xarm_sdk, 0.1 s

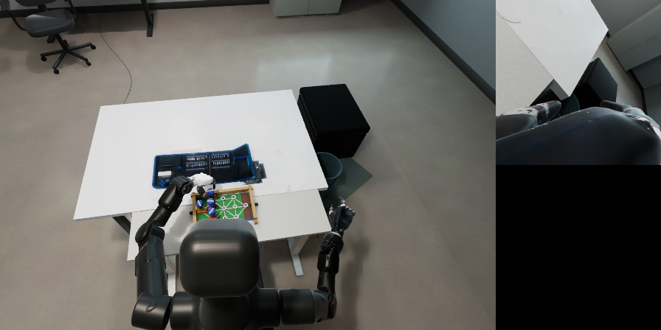R 453 -497 138, 92 14 -36, 37 -55 74, 40, tips -33 83 168, -36 144 179, -33 94 115, -52 94 112, -70 99 108. L 539 99 103, -20 -28 -94, 85 -52 -3, 44, tips 3 86 165, 5 151 179, 14 99 111, 32 102 111, 50 107 111. Camera -87 -48 1237, 57 -3 -82, -3 -100 2
right.set_servo_cartesian([452.8, -496.7, 138.0, 115.5, -34.4, 83.6])
right.set_gripper_position(399)
right.move_thumb(-33.5, 83.3, 168.4)
right.move_index(-36.3, 144.1, 179.4)
right.move_middle(-33.2, 93.8, 115.3)
right.move_ring(-51.8, 94.4, 112.5)
right.move_little(-70.1, 98.6, 108.5)
left.set_servo_cartesian([538.6, 99.0, 102.8, -178.3, 20.2, 59.0])
left.set_gripper_position(439)
left.move_thumb(3.0, 85.8, 165.0)
left.move_index(5.2, 150.5, 178.7)
left.move_middle(13.5, 99.0, 111.3)
left.move_ring(32.1, 102.4, 110.9)
left.move_little(49.6, 107.0, 110.6)

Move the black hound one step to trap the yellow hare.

right.set_servo_cartesian([452.7, -496.7, 137.9, 115.7, -34.4, 83.6])
right.set_gripper_position(449)
right.move_thumb(-33.4, 84.1, 168.2)
right.move_index(-36.3, 143.7, 179.4)
left.set_servo_cartesian([545.4, 111.3, 133.6, -183.5, 19.2, 58.6])
left.set_gripper_position(485)
left.move_thumb(3.0, 86.2, 164.9)
left.move_little(49.5, 107.0, 110.5)
